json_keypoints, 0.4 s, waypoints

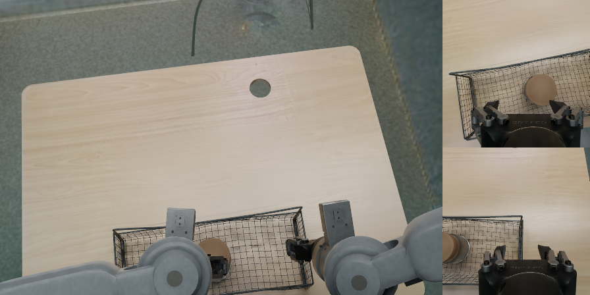R 297 -137 131, 36 0 -93, 1 -100 0, 59. L 285 85 134, 23 -4 -97, -20 -98 0, 92. Camera 109 51 1117, 37 -5 -93, -14 -99 0
{"right": {"points": [253.1, -137.8, 243.0, 296.4, -97.8, 131.2, 297.0, -177.1, 131.2]}, "left": {"points": [257.1, 90.4, 250.5, 273.6, 30.7, 133.6, 295.5, 140.1, 134.0]}}

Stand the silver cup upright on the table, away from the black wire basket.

{"right": {"points": [254.1, -138.1, 244.0, 297.3, -97.4, 132.1, 297.9, -177.9, 132.1]}, "left": {"points": [260.9, 68.7, 253.3, 274.2, 8.2, 136.2, 300.1, 117.5, 136.5]}}
